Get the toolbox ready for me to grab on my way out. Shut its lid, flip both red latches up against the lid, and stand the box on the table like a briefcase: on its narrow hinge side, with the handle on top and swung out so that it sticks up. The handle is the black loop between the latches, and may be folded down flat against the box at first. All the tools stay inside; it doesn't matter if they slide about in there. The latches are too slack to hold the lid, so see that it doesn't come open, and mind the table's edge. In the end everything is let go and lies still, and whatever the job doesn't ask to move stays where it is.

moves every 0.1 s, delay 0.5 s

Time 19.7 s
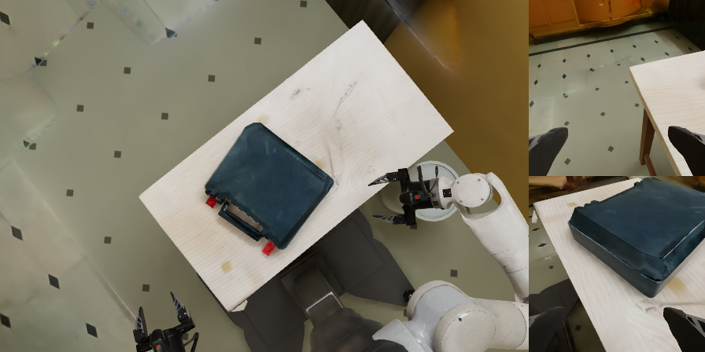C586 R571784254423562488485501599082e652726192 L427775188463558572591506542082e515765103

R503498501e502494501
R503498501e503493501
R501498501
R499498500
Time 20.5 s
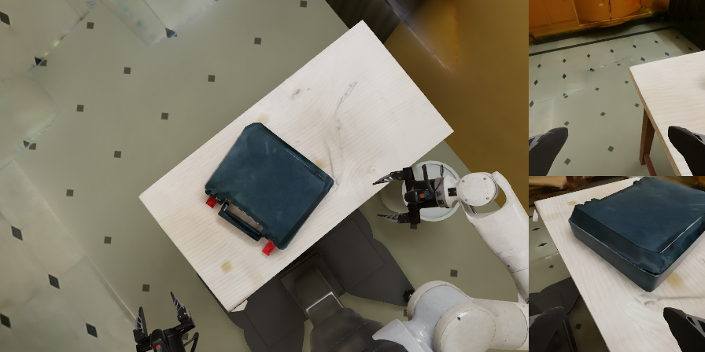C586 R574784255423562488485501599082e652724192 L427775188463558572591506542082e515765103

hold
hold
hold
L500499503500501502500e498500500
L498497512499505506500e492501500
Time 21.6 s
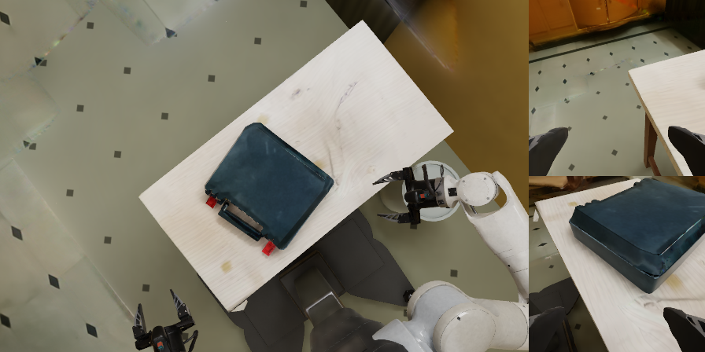C586 R574783255422562488485500599082e652724192 L427774192462557573592513537082e512765103

L539495555494532534500e459490502
L547505548493533533500e458487502
L554514539492535533500e459484502
L557526525491535531500e462482501
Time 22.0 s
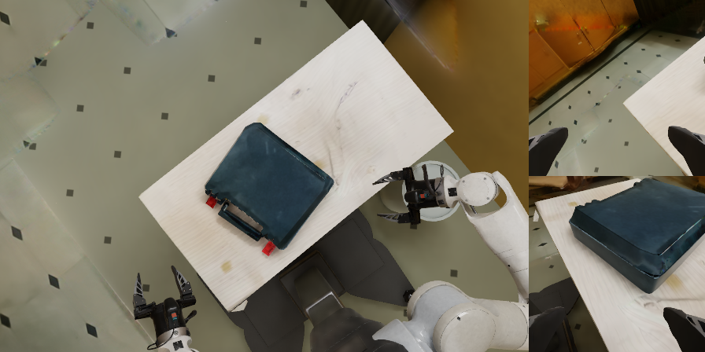C586 R574783255422562488485500599082e652724192 L429768211466548580587548509082e499764103

L554535511490535528500e466480500
L549543498489533525500e469479500
L540545487489530521500e474480499
L532544479488526517500e479481499
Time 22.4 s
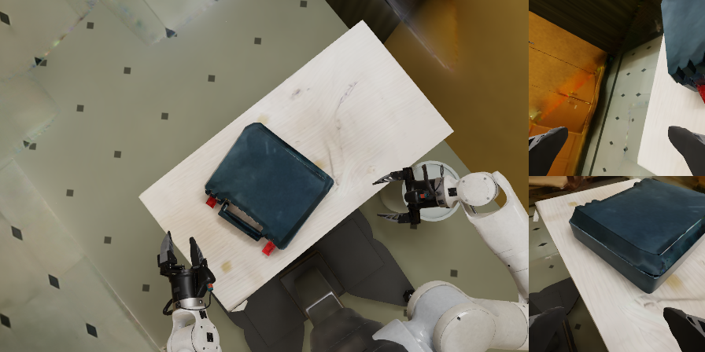C586 R574783255422562488485500599082e652724192 L446768233484543589547583469082e482760103

L521538477490521514500e483484499
L514529480493515510500e488488499
L507518487495508506500e493493500
L502507495498503502500e497497501
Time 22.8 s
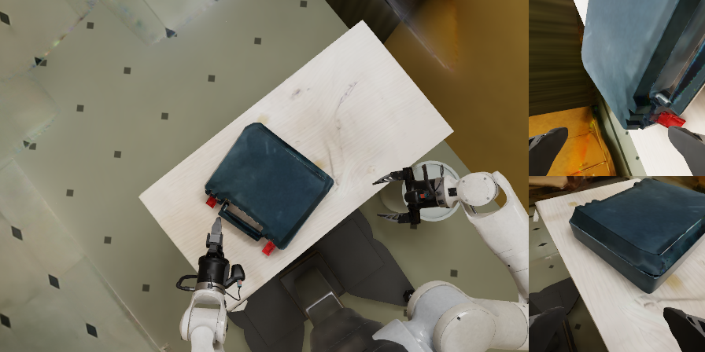C586 R574783255422562488485500599082e652724192 L469783237509554583489584447082e468752103

hold
hold
hold
hold
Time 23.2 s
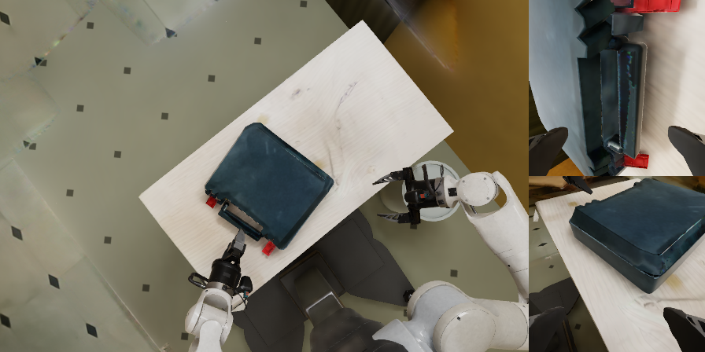C586 R574783255422562488485500599082e652724192 L477797228520567571460572443082e462746103

L503511509500500500461
L506522517500499500461
L508526520500499499476
L506526520500499500495
L505520518
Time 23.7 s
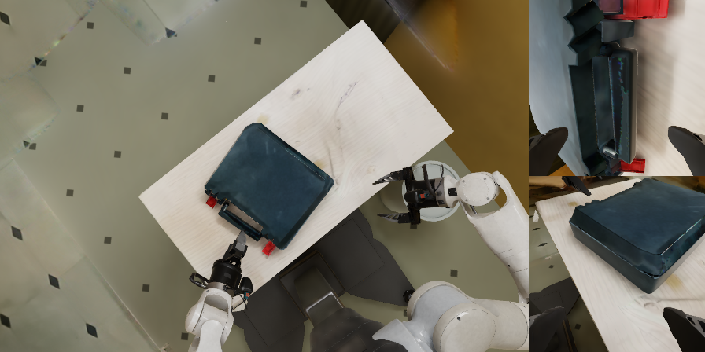C586 R574783255422562488485500599082e652724192 L477798227520568570458571443082e461746103

L506514517
L501501509
L498492499
L497487497500500500494
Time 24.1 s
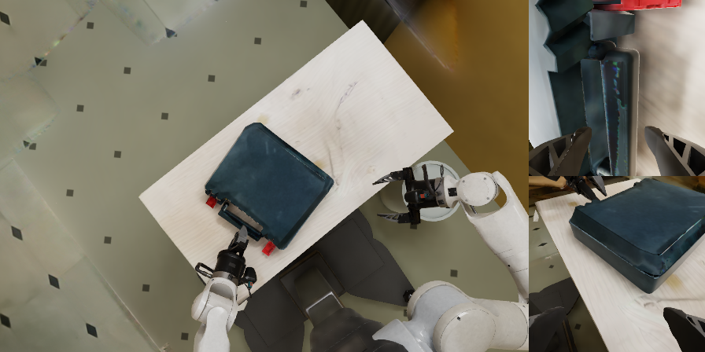C586 R574783255422562488485500599082e652724192 L480806234519568571458571443044e464752109

L499487497500501499494
L500486499500501499491
L501485502501500500493
L503490505502500500491
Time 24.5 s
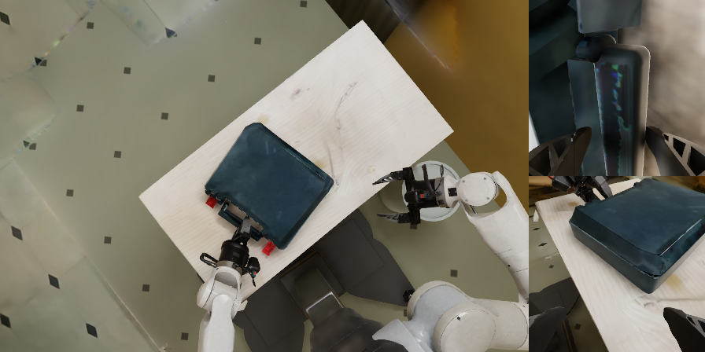C586 R574783255422562488485500599082e652724192 L481810239519568571458571443044e466756114

L505494507502500499494
L506497508
L505499506
L502500503501500500471
